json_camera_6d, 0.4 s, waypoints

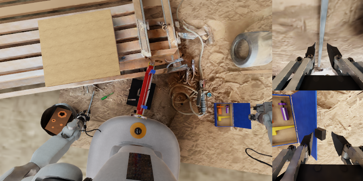R 772 170 1068, 31 8 95, 95 -2 -31, 41. L -357 151 1206, 6 -32 94, -97 -25 -3, 25. Camera 1233, 0 -8 -100
{"right": {"position": [0.772, 0.170, 1.068], "rotation": [0.009, -0.997, 0.082, 0.951, -0.017, -0.310], "gripper": 0.041}, "left": {"position": [-0.357, 0.151, 1.206], "rotation": [-0.242, 0.913, 0.328, -0.969, -0.247, -0.028], "gripper": 0.025}}

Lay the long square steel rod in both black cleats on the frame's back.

{"right": {"position": [0.772, 0.170, 1.068], "rotation": [0.008, -0.997, 0.083, 0.950, -0.018, -0.311], "gripper": 0.041}, "left": {"position": [-0.357, 0.151, 1.210], "rotation": [-0.242, 0.914, 0.326, -0.969, -0.247, -0.029], "gripper": 0.000}}
